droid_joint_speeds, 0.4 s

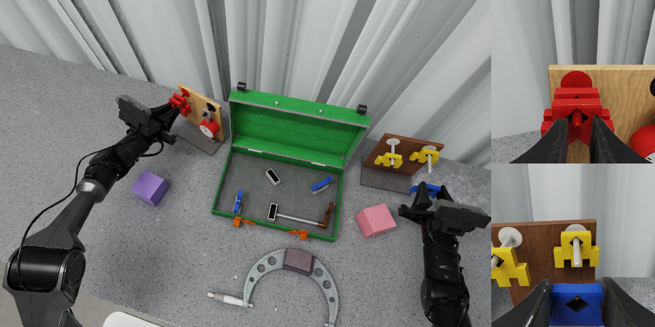R joints -4 98 -61 -11 -24 14, 526 -304 165, 98 6 -16, 5 -100 -3, 35. L joints 12 113 -79 63 -34 -56, 568 336 149, 94 -30 -17, -31 -95 1, 19. Camera 156 12 807, 43 13 -89, 29 -96 0

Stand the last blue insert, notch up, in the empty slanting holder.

[0.36, -0.28, 0.27, 0.22, -0.03, 1.14, 0.80, -0.21, -0.51, 0.63, -0.26, 0.02, -0.33, 0.28]
